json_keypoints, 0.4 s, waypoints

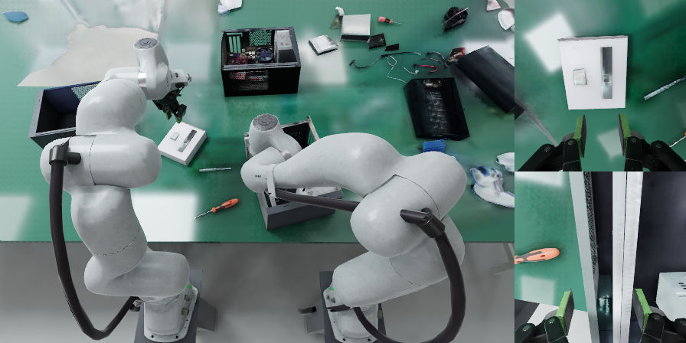R 363 -2 148, -2 3 -100, 24 -97 -3, 72. L 609 337 210, 0 0 -100, -43 -90 0, 41. Camera -156 -6 1169, 48 2 -88, 1 -100 -1
{"right": {"points": [365.8, -5.8, 267.5, 352.2, 42.1, 149.1, 374.4, -46.7, 146.1]}, "left": {"points": [609.5, 337.1, 329.7, 596.4, 309.6, 209.7, 622.6, 364.7, 209.7]}}

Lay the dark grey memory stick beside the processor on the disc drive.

{"right": {"points": [358.0, -39.0, 349.3, 344.7, 9.8, 230.1, 366.3, -84.9, 228.5]}, "left": {"points": [609.5, 337.1, 329.7, 596.4, 309.6, 209.7, 622.6, 364.8, 209.7]}}
